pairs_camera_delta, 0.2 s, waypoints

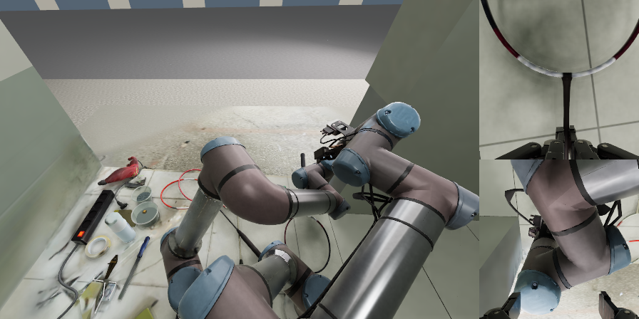R 323 6 697, -2 28 96, -100 -6 0, 88. L 335 216 992, -7 67 74, -98 -19 8, 7. Camera 913, 2 -70 -72

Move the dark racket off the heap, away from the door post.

L: position x=+10 y=+4 z=+3 rotation rx=+0.1 ry=-1.2 rz=-1.0 grip=-7
